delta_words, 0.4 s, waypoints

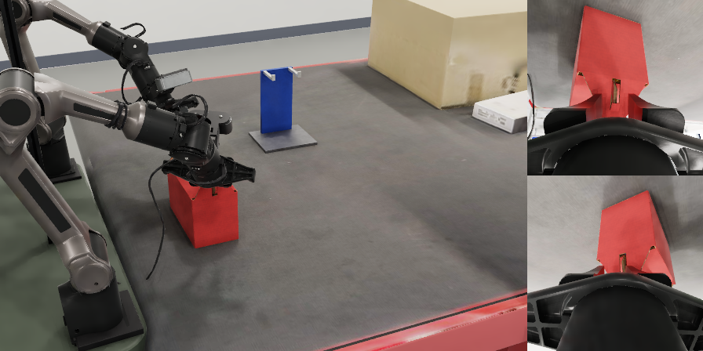R -89 539 1000, 10 75 65, -99 3 12, 26. L -179 540 1192, 49 71 -51, 73 -2 68, 27. Camera 692, 0 47 88, 100 0 0

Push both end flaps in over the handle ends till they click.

R left 9 down 4 away 7 ccw 1 tipleft 2 open 1 L right 7 down 4 near 6 tipleft 1 open 1
